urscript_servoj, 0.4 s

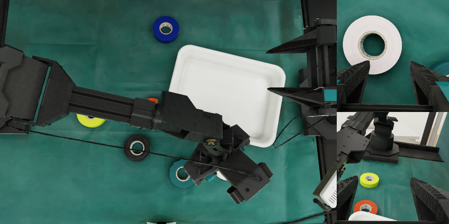R joints 1 -54 70 -2 -15 -4, -4 -181 294, -2 100 -3, 100 2 9, 56. L joints -10 50 -40 -19 61 49, -167 -141 58, -35 -27 -90, -62 79 0, 43. Camera -137 3 676, 16 -3 -99, 1 -100 3
servoj([0.0095, -0.9362, 1.2138, -0.0280, -0.2538, -0.0697]) # right
rq_move(42) # right
servoj([-0.1753, 0.8657, -0.6902, -0.3345, 1.0604, 0.8511]) # left
rq_move(94) # left

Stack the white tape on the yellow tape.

servoj([-0.0143, -0.8616, 1.1403, -0.0238, -0.1753, -0.0048]) # right
rq_move(91) # right
servoj([-0.2023, 0.9973, -0.7971, -0.3295, 1.0352, 0.8333]) # left
rq_move(91) # left
